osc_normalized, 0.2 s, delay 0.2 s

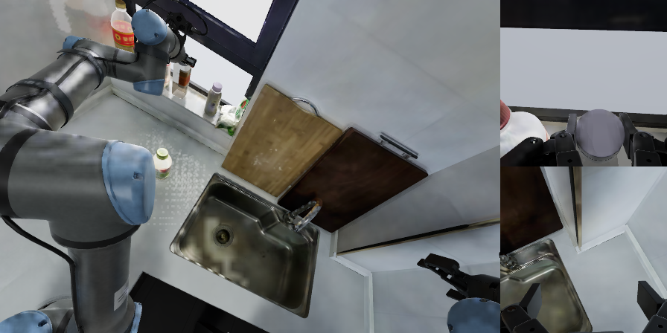R 315 -558 316, 38 -25 -89, -55 -84 0, 88. L 878 314 177, 76 -7 -65, -9 -100 0, 41. Camera 141 74 695, 58 -19 -79, 20 -91 37

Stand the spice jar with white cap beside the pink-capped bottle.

[0.000, 0.000, 0.000, 0.000, 0.000, 0.000, -1.00, 0.000, 0.000, -0.008, 0.000, 0.000, 0.000, 0.99]
